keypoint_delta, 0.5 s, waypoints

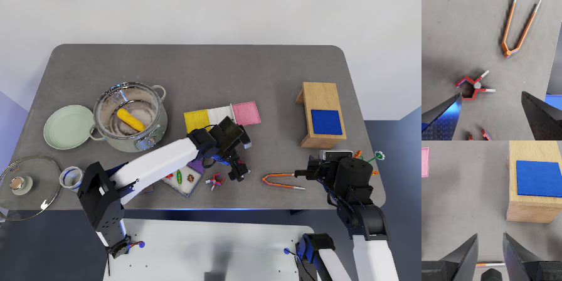R 306 654 239, 0 64 77, 100 0 0, 24. L 94 733 250, 52 86 2, 33 -17 -93, 59. Camera 855, 0 91 41, 100 0 0

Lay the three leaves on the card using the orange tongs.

R500500500495500500504500500 L590576483537449470602422489
